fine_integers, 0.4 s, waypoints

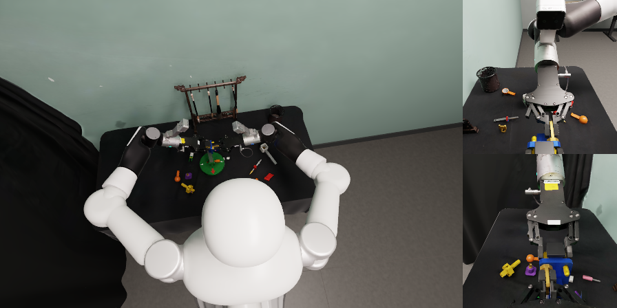R 500 59 237, -3 97 -24, 100 3 0, 5. L 511 109 245, 3 -87 -49, -100 -4 0, 36. Camera -40 21 1267, 43 -2 -90, -10 -99 -2
49998,5885,23727,-13537,-14038,-10654,544,51131,10948,24462,16121,-15482,9387,3575

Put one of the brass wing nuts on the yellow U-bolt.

49929,5230,23944,-13519,-14034,-10644,1910,51092,10927,24461,16258,-15452,9326,0
